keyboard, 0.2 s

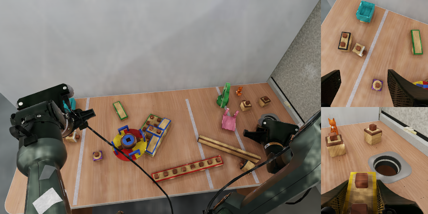R 404 634 366, 24 49 84, 96 -1 -27, 31. L -265 457 270, -26 85 46, 87 0 49, 62. Camera 657, 0 80 60, 100 0 0

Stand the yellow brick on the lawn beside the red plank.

R> a10 r23 s4 k3 q2 l3 x31 L> x2
